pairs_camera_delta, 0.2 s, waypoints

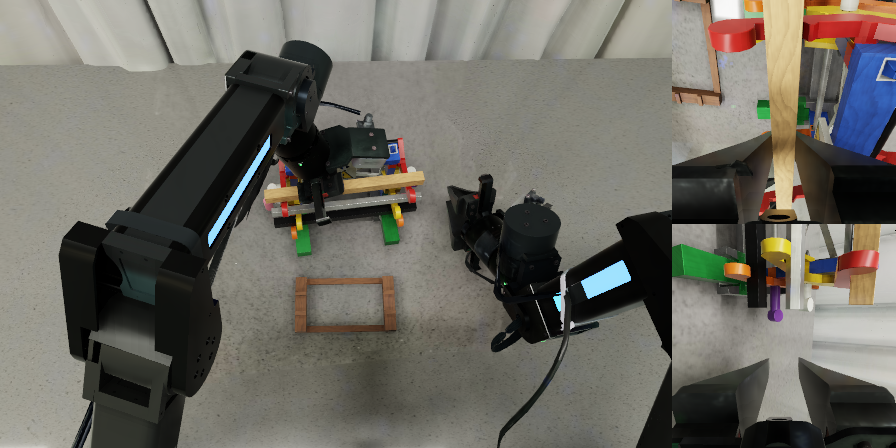R 180 -41 733, -31 -58 75, -6 -78 -62, 26. L -7 -52 673, 31 34 89, -14 -91 39, 15. Camera 761, 0 -38 -93

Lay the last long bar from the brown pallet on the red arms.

R: position x=+0 y=+0 z=+0 rotation rx=+0.1 ry=+0.0 rz=+0.0 grip=+1 | L: position x=+3 y=+2 z=+0 rotation rx=+1.1 ry=+0.5 rz=+0.2 grip=-15
